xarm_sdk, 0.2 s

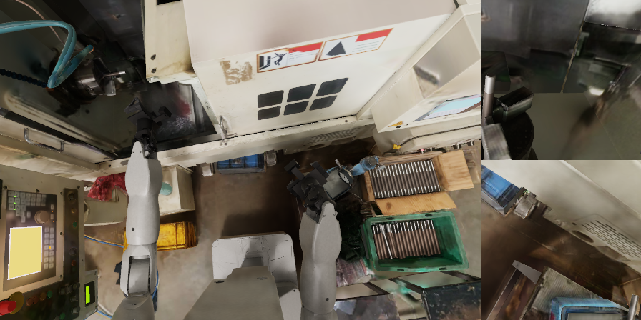R 439 -244 236, 55 2 -84, 52 -79 32, 89. L 762 336 278, 91 18 -36, -31 -26 -91, 89. Base. Head -10 52. Camera 307 -71 1150, 23 6 -97, -9 -99 -8
right.set_servo_cartesian([439.5, -243.9, 235.9, 159.4, -26.4, 42.8])
right.set_gripper_position(842)
left.set_servo_cartesian([761.9, 336.3, 278.3, -111.7, -10.5, -74.5])
left.set_gripper_position(840)
base.move(0.0, 0.0, 0.0)
head.move(-10.0, 52.4)

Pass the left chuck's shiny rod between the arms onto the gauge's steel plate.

right.set_servo_cartesian([439.5, -243.9, 235.6, 159.4, -26.4, 42.8])
left.set_servo_cartesian([780.3, 354.0, 291.8, -110.8, -5.5, -74.3])
base.move(-0.2, 0.0, 0.0)
